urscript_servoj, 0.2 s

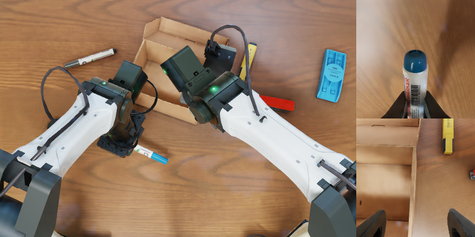R joints 39 97 74 -46 27 51, 350 -76 162, 53 -16 -83, -31 -95 -1, 54. L joints -26 98 62 -55 7 -89, 248 107 74, -7 -10 -99, 90 -44 -2, 14. Camera 22 23 914, 32 -3 -95, -3 -100 3
servoj([0.6782, 1.6904, 1.2934, -0.7959, 0.4776, 0.8839]) # right
rq_move(102) # right
servoj([-0.4610, 1.7139, 1.0800, -0.9588, 0.1305, -1.5514]) # left
rq_move(215) # left

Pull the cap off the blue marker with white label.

servoj([0.7051, 1.4990, 1.1069, -0.6987, 0.3883, 0.6877]) # right
rq_move(100) # right
servoj([-0.4634, 1.7034, 1.0729, -0.9567, 0.1411, -1.5472]) # left
rq_move(254) # left
